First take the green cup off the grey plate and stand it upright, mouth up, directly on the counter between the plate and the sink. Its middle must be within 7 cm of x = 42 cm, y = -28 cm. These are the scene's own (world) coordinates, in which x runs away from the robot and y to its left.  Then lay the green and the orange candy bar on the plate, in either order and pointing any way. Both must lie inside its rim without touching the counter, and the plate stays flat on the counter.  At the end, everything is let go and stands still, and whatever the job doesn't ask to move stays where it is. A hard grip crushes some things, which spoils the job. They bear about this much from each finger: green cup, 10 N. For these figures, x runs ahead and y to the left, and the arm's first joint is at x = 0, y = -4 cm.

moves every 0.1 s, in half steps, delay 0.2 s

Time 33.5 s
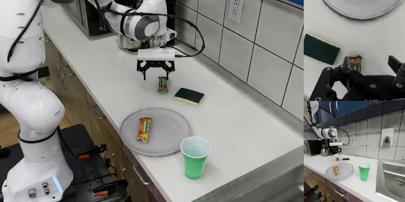C536 R504686535502600504400502505088e436559455

R536530584491498504500
R530528554491498501500
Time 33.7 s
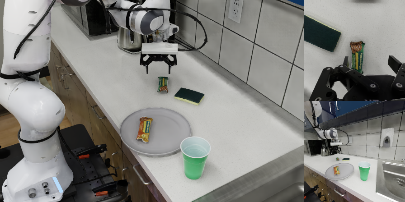C536 R506686546501600504400500504088e441563461

R523526528491498501500
R516524514490498499500
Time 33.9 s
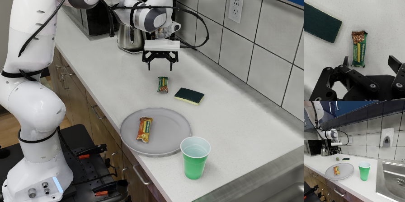C536 R508686552500600504400500504088e443566465

R510522505490498499500
R508520502490498499500
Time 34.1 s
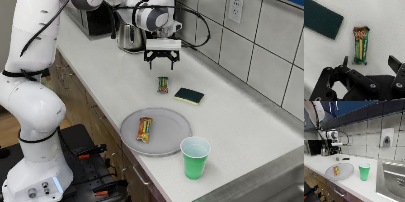C536 R509687554499600504400499504088e445568467

R507520500490498499500
R507520500490498499500
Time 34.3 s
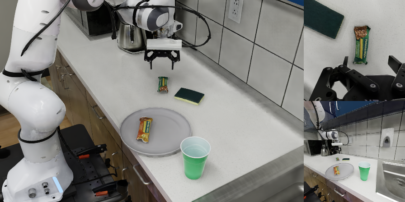C536 R509687555499600504400499504088e445568467

R508520502492498498500
R508516502
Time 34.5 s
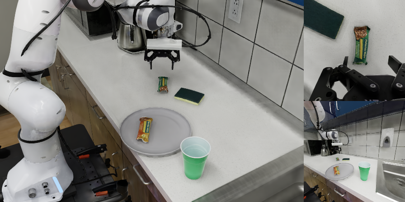C536 R509687555499600503400499504088e445568468

R507508500
R503502498
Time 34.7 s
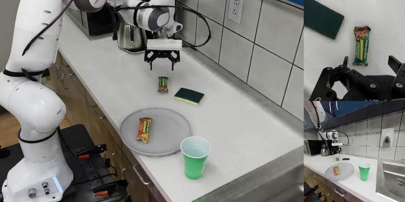C536 R510689555499600501400499503088e446569469

R502496496
R499494496
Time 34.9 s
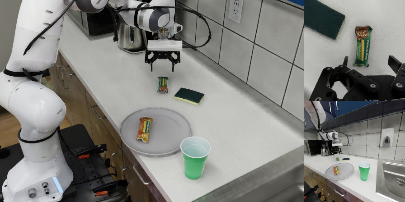C536 R510690555500600500400500503088e447570470

R498494497
R496496498
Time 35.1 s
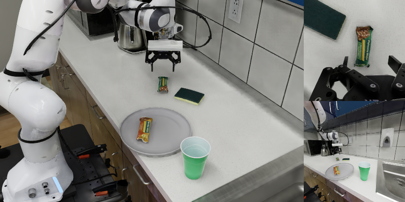C536 R511690555500600499400500503088e447571470

R496496498
R495496496
R497496495
R497496495
R497496495
R497498495
R497498495
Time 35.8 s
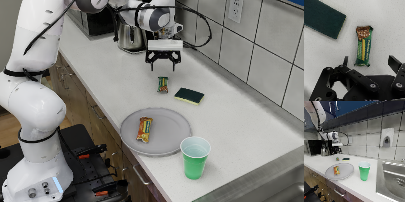C536 R511690555500600499400500503088e447570470

R497500495
R498502497
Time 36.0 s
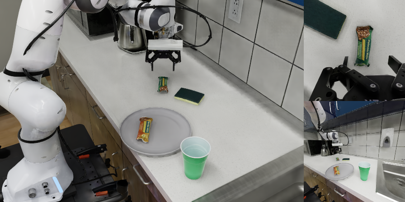C536 R511689555500600500400500503088e446570470

hold
hold
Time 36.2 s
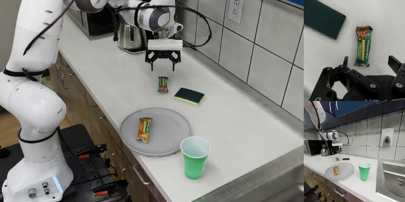C536 R510689555500600499400500503088e446570470

hold
hold
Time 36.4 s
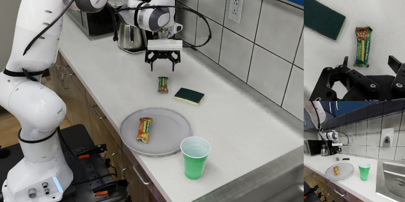C536 R510690555500600499400500503088e446570470

hold
R502530499503506501500
R501558497503510501500
R502584499503512501500
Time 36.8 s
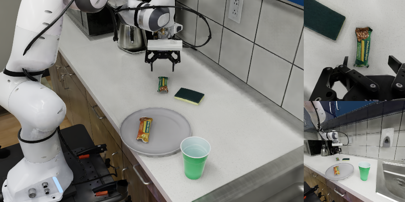C536 R510690555500600499400500503088e446570470

R502602503503510501500
R504600509503508501500
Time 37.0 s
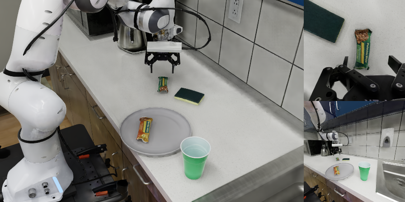C536 R510692553500600499400500505088e447570470

R507592515
R508562516503504498460
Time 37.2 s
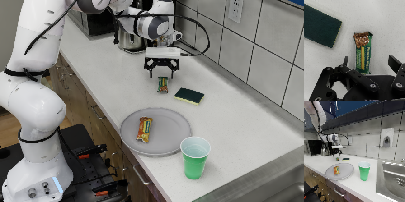C536 R509699552499600499400499507088e448572471

R511538517503502498460
R511516517503502498460
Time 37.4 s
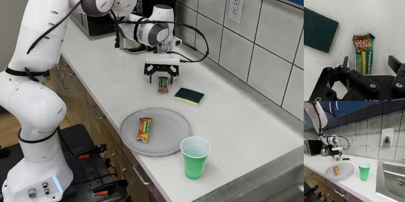C536 R509705552499600498400499508086e449574473

R511504517503500498460
R511504517503500498460
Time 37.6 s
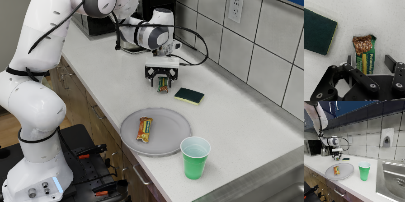C536 R509707552499600499400499509071e450575474

R511504517503500498460
R510504515503500498460
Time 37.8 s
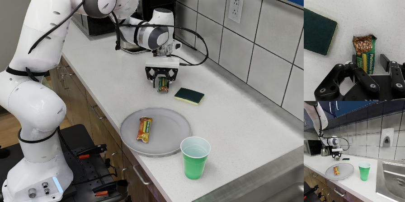C536 R509707552499600499400499509057e450575474

R510504515503500498461
R510504515502500499466
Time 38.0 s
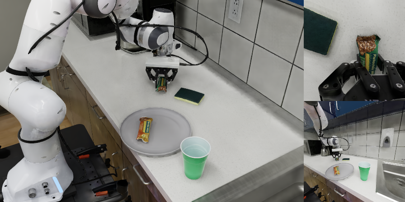C536 R509707552499600499400499509039e450575474

R509504513502500499466
R508506512502500499466
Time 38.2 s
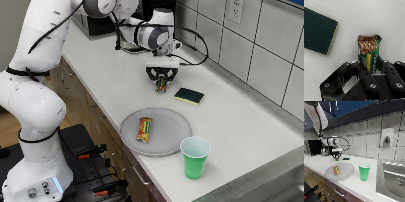C536 R509707552499600499400499509034e450575474

R505508508
R503508508
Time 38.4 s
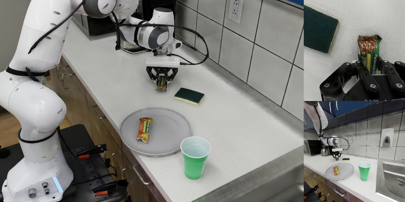C536 R510707553500600500400500509034e450576474

R501506504
R499504503
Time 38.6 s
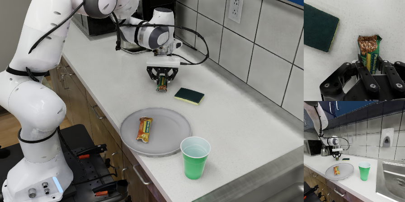C536 R510707554500600500400500509034e451576474

R500504500
R499504498
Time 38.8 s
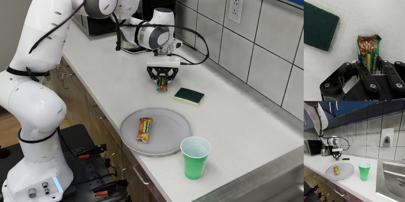C536 R510707554500600500400500509033e451576475

R499504498
R499504498
R499504498
R499504498
R499504498
R499504498
R499504498
R499472498
R499440498
R499402469
R497366437
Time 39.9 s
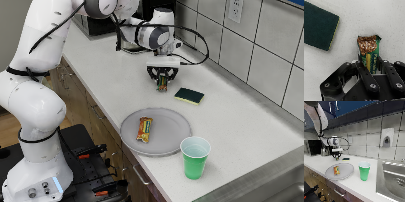C536 R510707554500600500400500509033e451576475

R493376383
R488402338499500503490
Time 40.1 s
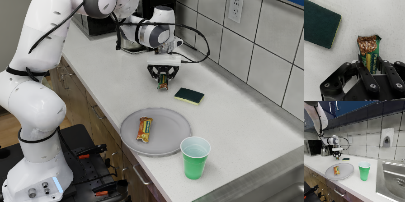C536 R511704554501600501400501509033e450575473

R481436305
R475460292
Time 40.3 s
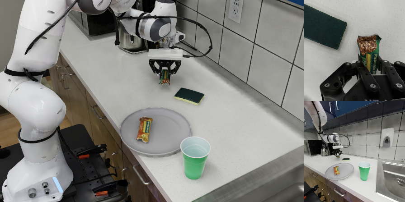C536 R513696549501600500401501510033e447570469

R471470297
R469472305506498501490
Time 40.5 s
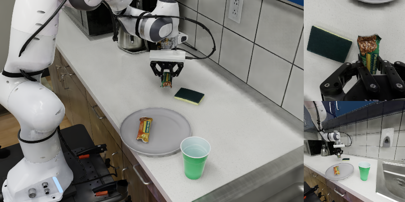C536 R514693536501600498401501511033e445565462

R468470311506498501490
R468468315507498500490
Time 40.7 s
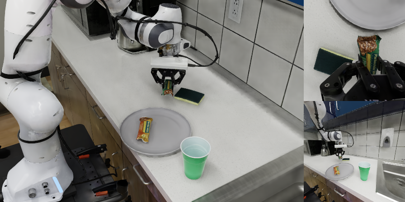C536 R515693521500600497401500511033e442562456

R469470320507498500490
R471474323509496499490
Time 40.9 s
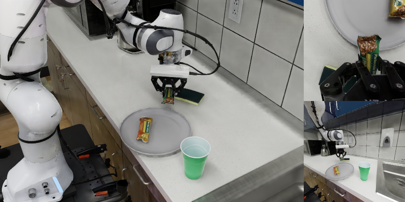C536 R515693511500600496401500512033e440559452

R471504357509496499490
R473532389508496497490
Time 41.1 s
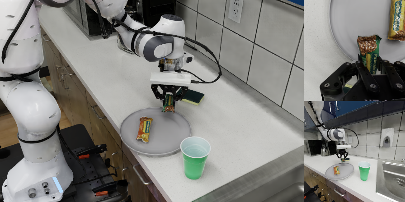C536 R514693494499600496401499513033e436556445

R473546436506496498490
R479548471506494498490
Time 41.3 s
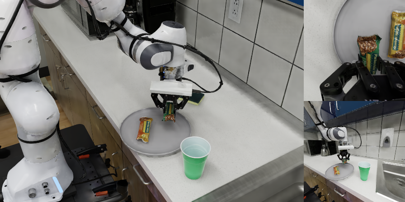C536 R514694482499600497401499513033e434555441

R486540493506494498490
R493536500504496499490
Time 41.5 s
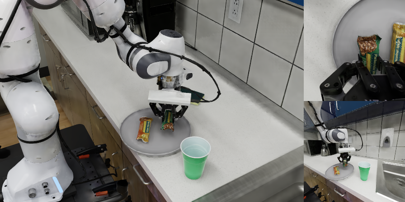C536 R513698478499600497401500513033e434555440

R496524501506496501490
R496514501506496501490
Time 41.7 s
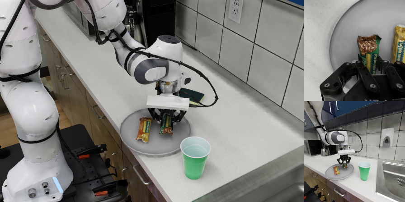C536 R512703476500600498401500513033e436556442

R497502502504496499490
R497494502504496499490
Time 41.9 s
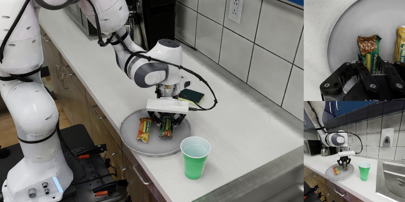C536 R511705476499600498401500513033e438557443

R497494502504496499490
R497494502504496499490
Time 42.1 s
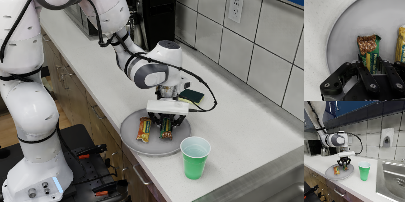C536 R511706476499600498401500513033e439557443

R497494502504496499490
R497494502504496499490
R497494502
R496494501
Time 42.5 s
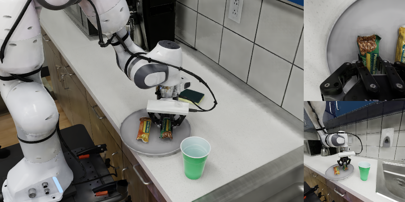C536 R511706476500600498401500512033e439557443

R494494499
R494494499
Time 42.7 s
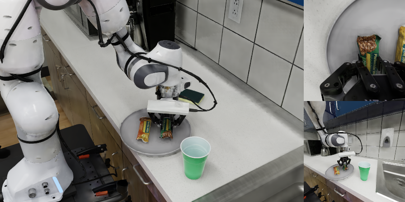C536 R512706477500600499401500511033e439557443

R494494499
R494494499
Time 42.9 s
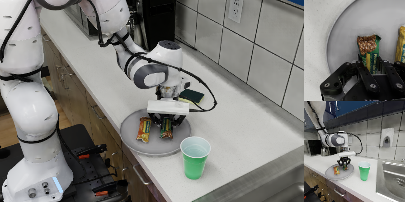C536 R511706477500600499401500511033e439557443

R496496498
R497496499
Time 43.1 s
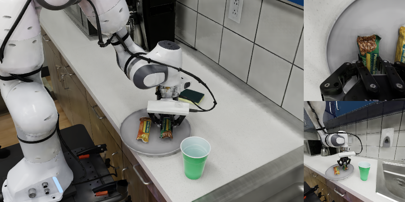C536 R511706477500600500401500511033e438557443

R500496500
R500496500
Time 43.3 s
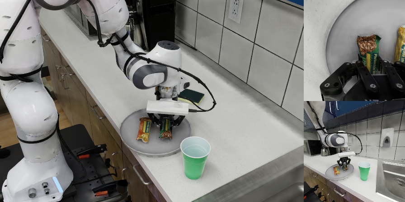C536 R511706477500600500401500511033e438557443

hold
hold
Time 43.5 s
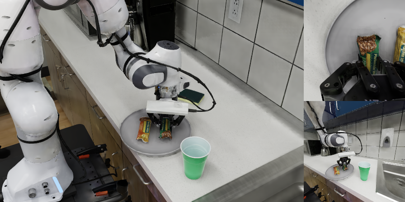C536 R511706477500600500401500511033e438557443

hold
hold
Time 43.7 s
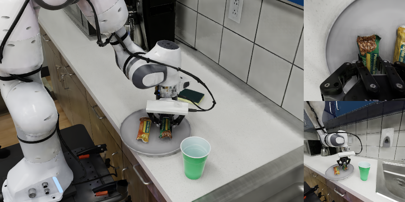C536 R511705477500600500401500511033e438556442

hold
R500500500500500500524
R502498499500500500524
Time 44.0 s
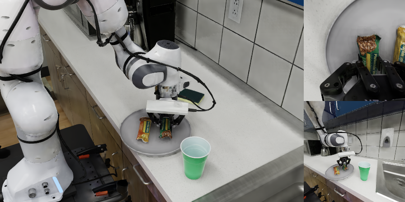C536 R511705477500600500401500511033e438556442

R502472499500500500524
R500446500500500500517
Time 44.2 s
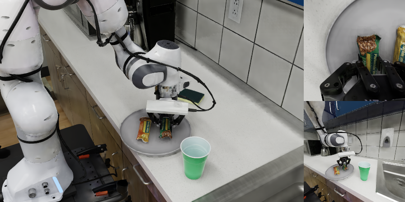C536 R511705477500600500401500511033e438556442

R499406498500500500509
R498372497
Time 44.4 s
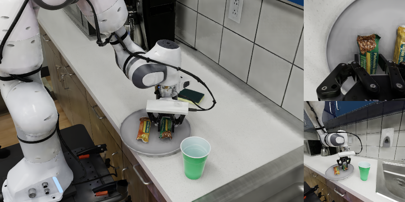C536 R511704477500600500401500511052e437556442

R499358496498500501531
R500358493496500501531
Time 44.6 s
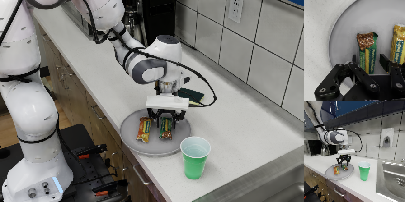C536 R511699477500600501401500511057e432555439

R500402488496500501531
R501446487493502500524
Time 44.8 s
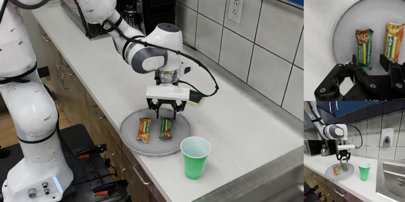C536 R511688478500600502401500510060e426553435

R503482486493502500515
R504502488491502501507
